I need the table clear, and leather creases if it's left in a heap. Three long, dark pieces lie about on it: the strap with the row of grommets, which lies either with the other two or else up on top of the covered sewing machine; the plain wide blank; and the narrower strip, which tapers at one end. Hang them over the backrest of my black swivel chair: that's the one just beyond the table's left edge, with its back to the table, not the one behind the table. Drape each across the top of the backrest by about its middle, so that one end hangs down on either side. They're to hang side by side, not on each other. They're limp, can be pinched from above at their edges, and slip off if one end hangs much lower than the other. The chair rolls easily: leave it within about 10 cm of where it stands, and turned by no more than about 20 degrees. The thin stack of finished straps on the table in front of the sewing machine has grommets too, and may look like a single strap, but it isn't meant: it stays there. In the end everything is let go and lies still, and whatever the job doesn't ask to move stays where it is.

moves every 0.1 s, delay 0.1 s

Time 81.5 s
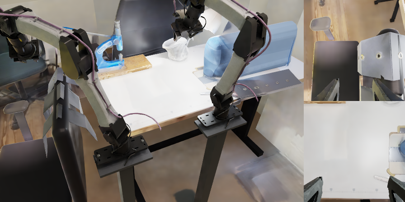C540 R533629510482590539591501541071 L381630468483585550596503527037

L506510495497499495500
L501514498497499495500
L499513499498499496500
L498512499498499497500
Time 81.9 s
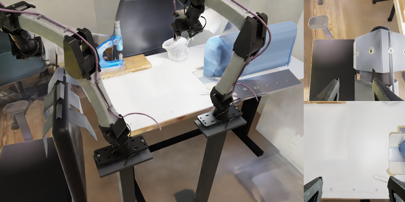C540 R533629510482590539591501541071 L383630467485586549596501527037

L498512499498499497500
L497509499
L497506500
L497505500
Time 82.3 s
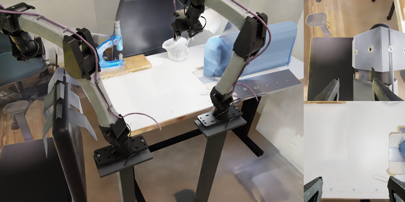C540 R533629510482590539591501541071 L383631467486587548596500527037

L498502500
hold
hold
hold
